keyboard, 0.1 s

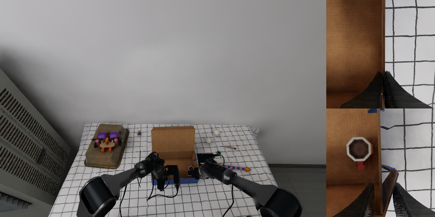R 200 851 309, 1 97 22, 100 -2 3, 21. L 6 848 283, 17 99 1, 4 1 -100, 3. Camera 936, 0 73 69, 100 0 0

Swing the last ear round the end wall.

R> a1 x21 L> x3
